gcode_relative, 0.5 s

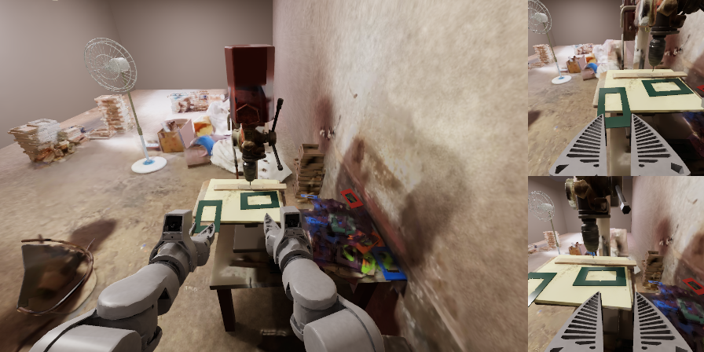R 530 -19 49, 93 10 -34, 10 -99 -1, 52. L 477 198 58, 89 1 -46, 0 -100 -2, 42. Base. Camera 45 25 511, 84 0 -54, 0 -100 0

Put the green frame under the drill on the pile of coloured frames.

T1 G91 G1 X29.5 Y1.2 Z-2.2 A0.3 B0.0 C0.2 S52.4
T2 G91 G1 X24.4 Y-5.9 Z-6.4 A0.1 B0.0 C1.1 S42.0
